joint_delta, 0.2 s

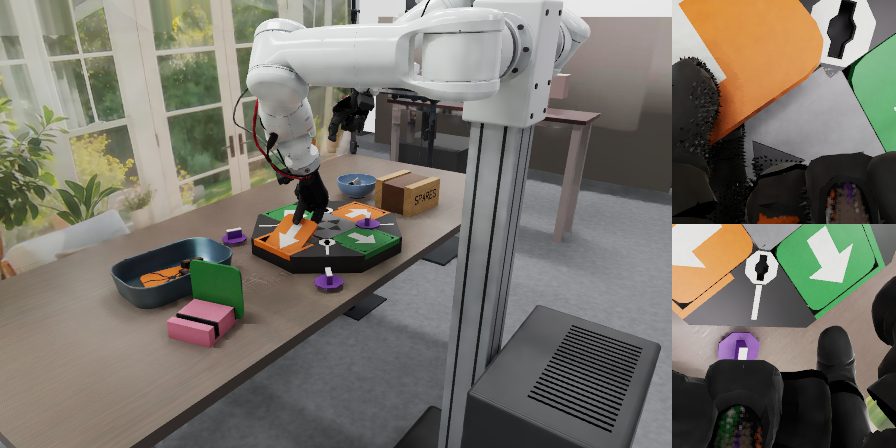R joints 32 -58 -45 -112 125 38 -48, 472 -90 263, 26 73 -63, -44 67 60, 22, tips -6 -139 193, 4 -155 186, 0 -131 118, 8 -123 102, 20 -127 101. L joints 1 -69 34 -77 64 -38 5, 441 76 74, 7 57 -82, 9 -82 -56, 3, tips -16 154 184, -6 151 173, -19 132 96, -3 134 89, 8 132 78. Camera -325 938 550, 56 -73 -38, -79 -61 0

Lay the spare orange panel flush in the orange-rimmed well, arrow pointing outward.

R500500500500500500500504t501500500i500501500r500500500l500500500 L500500500500500500501497t500500500i500500500m500500500
